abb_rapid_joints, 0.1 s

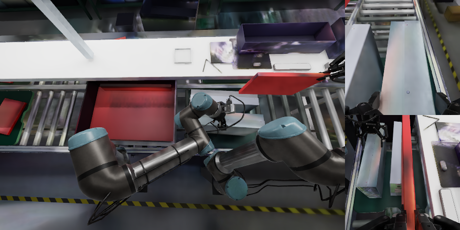R joints 35 -66 34 -40 -70 34, 486 -597 504, 11 43 -89, 99 -5 10, 14. L joints 28 -77 101 -146 -108 -154, 364 -269 268, -3 -59 -81, -100 6 0, 88. Camera 152 -4 1039, 29 6 -95, 2 -100 -5
T_ROB_R: MoveAbsJ [35.1,-65.9,33.6,-39.8,-69.9,33.8], vmax, fine, tool0;
T_ROB_R: g_MoveTo 13.7;
T_ROB_L: MoveAbsJ [28.2,-76.8,101.1,-146.2,-107.9,-153.7], vmax, fine, tool0;
T_ROB_L: g_MoveTo 87.6;

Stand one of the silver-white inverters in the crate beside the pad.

T_ROB_R: g_MoveTo 0.2;
T_ROB_L: MoveAbsJ [27.8,-75.8,101.1,-147.3,-107.6,-154.0], vmax, fine, tool0;
